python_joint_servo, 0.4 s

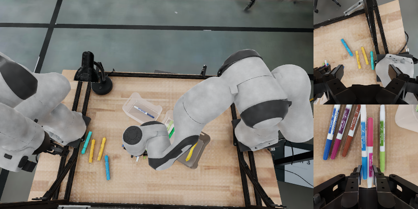R joints 1 35 2 -117 -3 153 73, -116 113 43, 0 1 -100, -25 -97 -1, 19. L joints -18 -81 -21 -167 -21 87 22, -173 383 351, -1 0 -100, 28 96 0, 85. Camera -305 37 1043, 42 -1 -91, 2 -100 2
right.servo_j([0.014, 0.610, 0.037, -2.050, -0.054, 2.664, 1.277])
right.gripper.move(0.019)
left.servo_j([-0.318, -1.410, -0.361, -2.917, -0.359, 1.523, 0.388])
left.gripper.move(0.085)

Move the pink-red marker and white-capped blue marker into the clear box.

right.servo_j([0.014, 0.557, 0.044, -2.072, -0.047, 2.625, 1.275])
right.gripper.move(0.000)
